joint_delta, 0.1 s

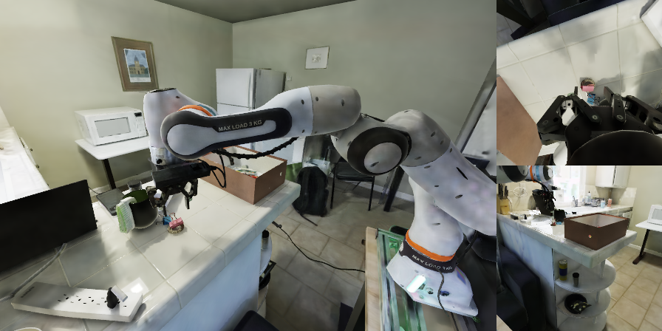R joints 31 50 -5 -49 3 100 51, 693 363 93, 4 1 -100, 42 91 2, 63. Camera 262 676 471, 45 -79 -42, -86 -51 2

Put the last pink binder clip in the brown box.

R488488505479504524468499
